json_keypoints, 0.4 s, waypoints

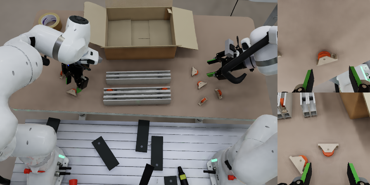R 409 -321 51, 9 77 -64, 99 -11 0, 67. L 289 299 60, -31 23 -92, -63 -78 1, 65. Camera -196 -9 1026, 43 1 -90, 4 -100 0
{"right": {"points": [398.7, -413.0, 127.3, 366.1, -316.3, 50.9, 452.1, -325.9, 51.0]}, "left": {"points": [325.7, 271.3, 171.1, 261.9, 265.8, 60.9, 315.5, 332.3, 59.7]}}

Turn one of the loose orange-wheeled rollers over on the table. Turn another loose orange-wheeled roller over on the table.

{"right": {"points": [397.3, -413.4, 126.1, 364.9, -316.9, 49.5, 450.1, -326.5, 49.4]}, "left": {"points": [345.7, 284.1, 158.0, 267.8, 276.0, 57.4, 307.3, 352.4, 57.4]}}
